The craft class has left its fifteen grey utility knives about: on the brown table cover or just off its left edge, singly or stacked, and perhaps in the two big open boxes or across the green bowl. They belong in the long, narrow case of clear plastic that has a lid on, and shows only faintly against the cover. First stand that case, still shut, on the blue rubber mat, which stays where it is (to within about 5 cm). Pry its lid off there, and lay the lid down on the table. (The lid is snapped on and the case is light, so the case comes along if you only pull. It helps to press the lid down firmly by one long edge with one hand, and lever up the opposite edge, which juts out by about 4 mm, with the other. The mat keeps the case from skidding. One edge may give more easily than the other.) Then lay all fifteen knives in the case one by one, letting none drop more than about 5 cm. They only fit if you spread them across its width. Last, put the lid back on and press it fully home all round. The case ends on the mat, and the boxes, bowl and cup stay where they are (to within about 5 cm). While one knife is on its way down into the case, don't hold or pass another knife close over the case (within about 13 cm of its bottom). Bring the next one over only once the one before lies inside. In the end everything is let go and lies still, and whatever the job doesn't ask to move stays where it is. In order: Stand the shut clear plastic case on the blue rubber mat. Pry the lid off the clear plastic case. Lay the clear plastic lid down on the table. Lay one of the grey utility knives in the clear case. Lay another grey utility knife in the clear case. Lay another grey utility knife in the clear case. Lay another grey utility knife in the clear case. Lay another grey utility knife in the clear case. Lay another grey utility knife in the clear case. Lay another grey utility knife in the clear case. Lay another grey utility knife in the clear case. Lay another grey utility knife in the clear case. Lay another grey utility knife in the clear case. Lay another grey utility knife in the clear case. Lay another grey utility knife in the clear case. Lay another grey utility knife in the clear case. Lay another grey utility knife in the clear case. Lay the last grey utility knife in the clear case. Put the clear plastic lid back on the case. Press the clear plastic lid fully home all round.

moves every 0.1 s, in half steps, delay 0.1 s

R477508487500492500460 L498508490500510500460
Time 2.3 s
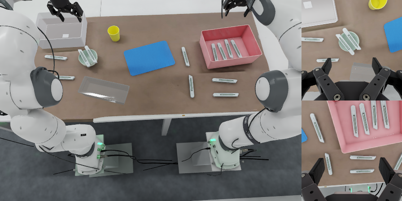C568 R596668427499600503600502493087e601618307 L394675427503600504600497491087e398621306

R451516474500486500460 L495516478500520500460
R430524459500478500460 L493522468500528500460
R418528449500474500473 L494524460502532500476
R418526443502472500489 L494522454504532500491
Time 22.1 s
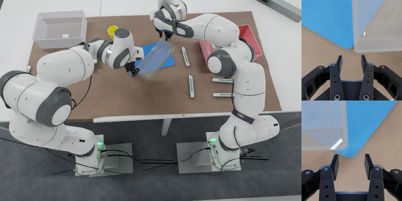C568 R515743459501600499422501563045e579658359 L463742390500600500576500435045e409621300

R542490448500494502500 L537500474500490500500
R542492444 L535500473500492500500
R540492444500494502500 L535500473498492500500
R538494442 L535500473498492500500
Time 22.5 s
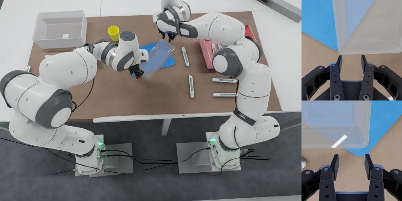C568 R520743456502600500421501561045e582652356 L469742386500600500577500437045e410621299

R528494445 L535500475498492500500
R518494451 L535500477498492500500
R508496456 L528500489498492500500
R502496460 L520500501498492500500
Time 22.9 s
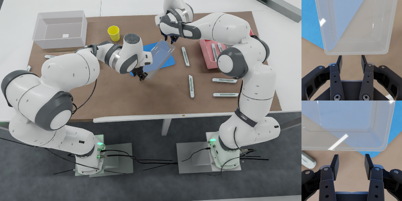C568 R523743452503600500420502560045e585647353 L474742383500600500578500438045e411621299

R498496462500502506500 L516500511498494500500
R498496464500502506500 L513498517
R498496464500502506500 L515500519
R498496464500504506500 L515500519
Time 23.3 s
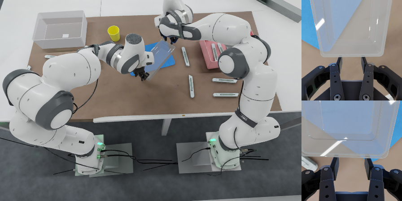C568 R522743450503600500419502559045e585646352 L476742383500600500579500438045e411621300

R498496464500504506500 L515500519
R498494464500506506500 L513498517
R498496464500506506500 L513496517
R496496462498506506500 L515494519
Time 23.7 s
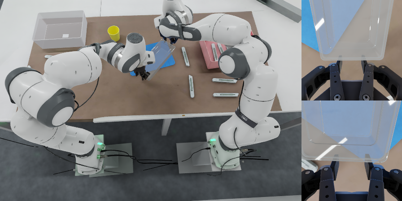C568 R522743449502600501419502558045e585645351 L477743384500600500579500439045e411621301

R496496462498506506500 L515492519
R494496462498506506500 L515492517
R494492462498506506500 L515486517
R492486462498506506500 L513482517
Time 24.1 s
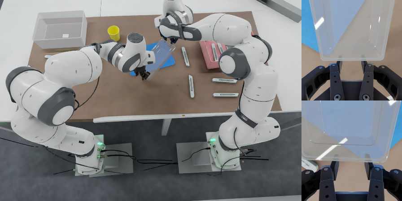C568 R522742449502600501419501558045e585645351 L477743385500600500579500439045e412622302

R492480462496504504500 L511472518
R490480464496504504500 L507464520
R479486469494506504500 L497466528
R471494475492506504500 L484468537502498498500
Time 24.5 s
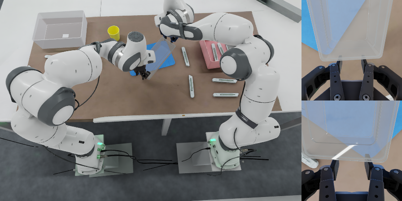C568 R522739450501600503419499559045e585643350 L477742385499600499579500439045e412622302

R463500482492508502500 L472472545
R454504488490508502500 L464474549502502498500
R446510492490508502500 L462474550
R444518498490506502500 L462474552502502498500
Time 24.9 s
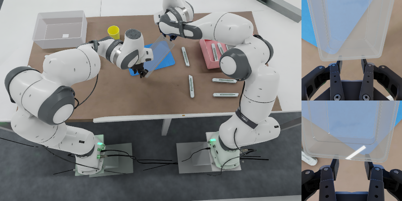C568 R520736451501600504420498560045e585644350 L473741388499600499579500438045e411622303

R444524500490506502500 L464474555
R444524502490506500500 L466474557502502496500
R446526502490506500500 L468476557
R448528502492506498500 L470480555502502496500
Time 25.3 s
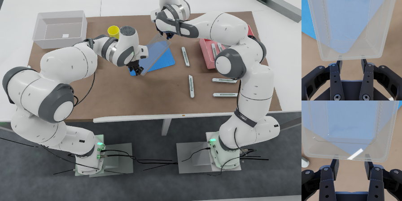C568 R515735454499600503422497562045e582648353 L467741392499600498578500437045e410622303

R456532496492504498500 L480486547
R464536492494504498500 L492492542
R475540487494504498500 L503500534
R481540483494502498500 L507506532
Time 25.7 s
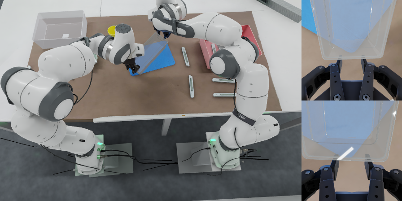C568 R511738457499600503422497563045e579653356 L462741395499600498577500436045e409622304

R483534481494502498500 L509506530
R483530481494502498500 L509506530
R487524487 L503502522
R490522494 L499498516
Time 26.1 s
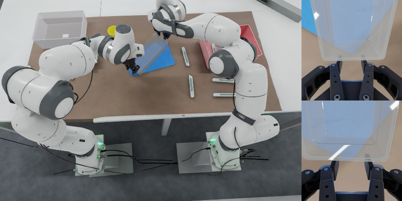C568 R511740457499600502423498563045e578655357 L462742395499600498577500436045e409622305

R496520500 L494496510
R500518504 L490496504
R504514506 L486496497
R508514510 L482496491
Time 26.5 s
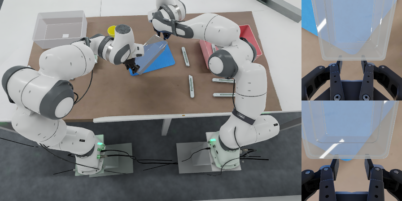C568 R511741458499600501423499564045e578656358 L462743396499600499577500436045e409622305

R509514512 L479494485
R513516515 L477492481
R513516513 L477488483
R512516508 L481486485
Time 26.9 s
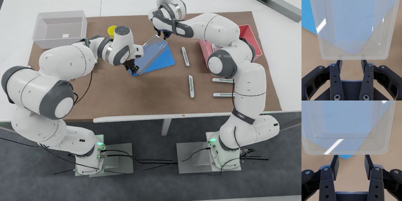C568 R512740459499600501423499564045e578657358 L461744395499600499576500435045e409622305

R508516504 L485486487
R506516502 L488486490
R506516502 L490488492
R506516500 L492488492
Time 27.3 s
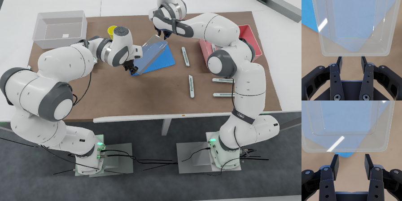C568 R512741460499600501424499565045e578658359 L460743394499600499576501436045e409621303

R504514502 L494492494
R502510502 L498496496
R500504502
hold
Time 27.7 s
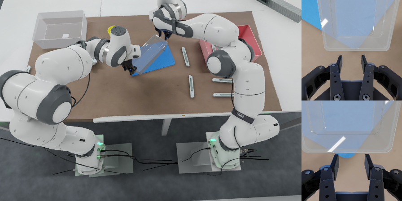C568 R513743460499600499423500564045e578659359 L458742394500600500577500436045e408621301

L504502500
L504502502
L504502502
L504502502
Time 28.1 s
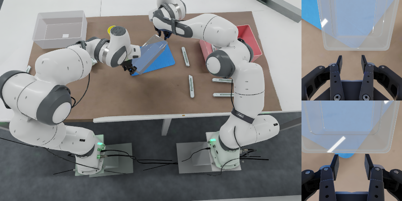C568 R513743460500600499423500564045e577659360 L458742393500600500577500437045e408621301

L504502502
L504502502
L504502502
L504502502
R510452490500500500460 L496474508500500500495
R519406481500500500460 L489444514500500500495
R513394467500510502460 L483420523500500500495
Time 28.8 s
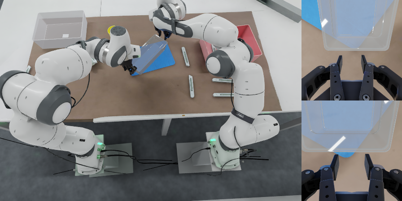C568 R513741460500600500423500564038e577659359 L459741394501600500577499436042e408621300

R506400450500520506470 L477406527
R496434442497536512486 L481420529494500496500
R495470436495548514495 L489442530488500492500
R491492434495554516500 L497468532481500483500
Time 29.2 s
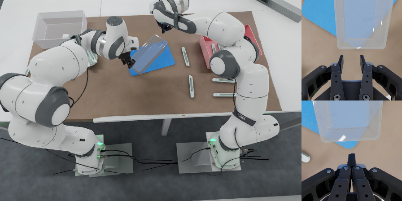C568 R513727457499600501429498570001e579651355 L458730399503600500577498436040e407620299

R489500435495558518500 L502484536477500479500
R487502431497560520500 L512498547473500477500
R487498429497560520500 L518506555471500477500
R489496427497560520500 L522510559471500475500
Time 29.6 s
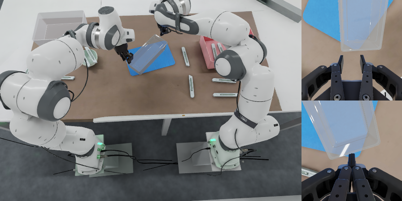C568 R510726451491600501450495586000e581645350 L458727403514599492576484437040e407621304

R491496426497560518500 L523512563471500475500
R491496426499562518500 L523510563471500475500
R493496426499562518500 L523506563471500475500
R493496426499562518500 L523504563471502473500
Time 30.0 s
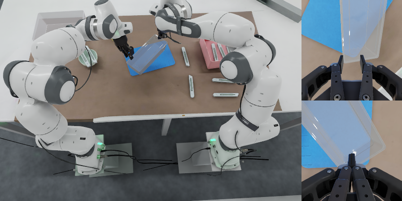C568 R506725444484599504475492597000e583638343 L462728411527594480573467440040e406626317

R495496428497562518500 L523504563473502473500
R495496428497562518500 L521504563473502473500
R493496430497562518500 L521504563473502473500
R491496430499562518500 L521504563473502473500
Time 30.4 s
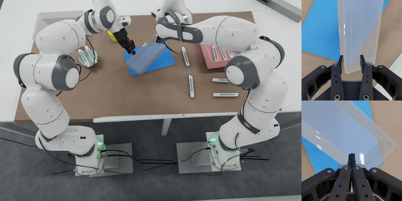C568 R503725436478597508503493600000e584632336 L465729419540587470567450445040e405633330

R491496430499564518500 L521504565473502473500
R493496432499564518500 L521504565473500471500
R497496434499564518500 L521502563471500471500
R501498440499562518500 L520502559471502471500
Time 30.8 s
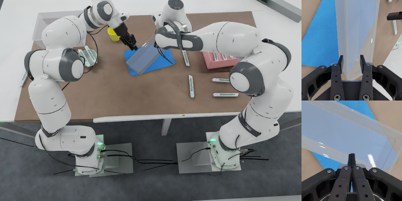C568 R499725428474596514531494595000e585628329 L469730427551576460559435451040e403644343

R504498446499562518500 L518502555473502471500
R504502448499554516500 L516506551475500473500
R504504448499544514500 L514508547477500477500
R508518458500530510500 L514514537483500485500
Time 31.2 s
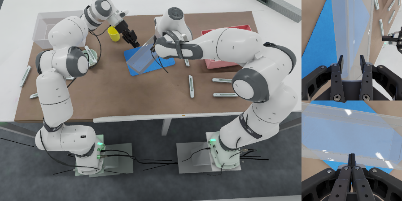C568 R497725422472594520554498584000e585625323 L472731433560564452548423458040e402658354

R511526470502520506500 L513516527486498491500
R515528483502514504500 L511512516490498498500
R514526489502512504500 L510508504492498500500
R512522493502510504500 L510504496494498502500
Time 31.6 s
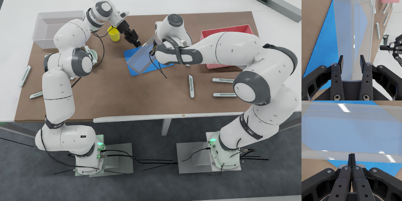C568 R497728419472593522560500580000e585624321 L475735437564558449543419461040e402668359

R510520494502510504500 L508502492494498504500
R508518494502510504500 L506502494494498504500
R506520496502510504500 L506502492494496504500
R504524496502508504500 L508504490494496504500
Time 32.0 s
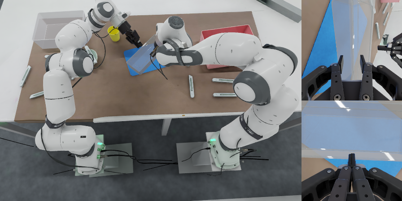C568 R497730418472593522560500580000e585624321 L477736436563558448543418461040e403669360

R504524498502508504500 L508504488494496504500
R504522498502508502500 L504502492496496504500
R504516498502508502500 L502500494496494504500
R502512500502508502500 L498498496496494504500
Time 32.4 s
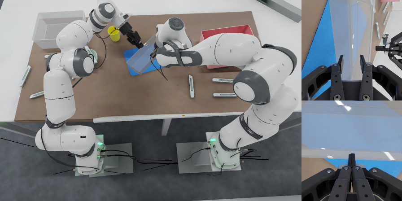C568 R498732418472593522561500580000e585624321 L478736435563557448542418461040e404669360

R502510500502508502500 L496496496496496504500
R504510500502508502500 L494494496496496504500
R504508500502506502500 L494494498496496504500
R504506498 L494494498496496504500
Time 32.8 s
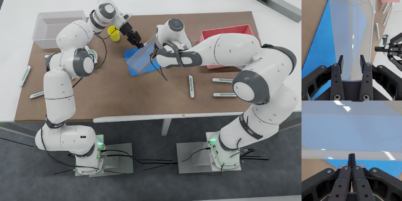C568 R498733418472593523562500578000e584624322 L479737435563557448543418462040e404669359

R502504498 L494496498
L494498498
L494498498
hold
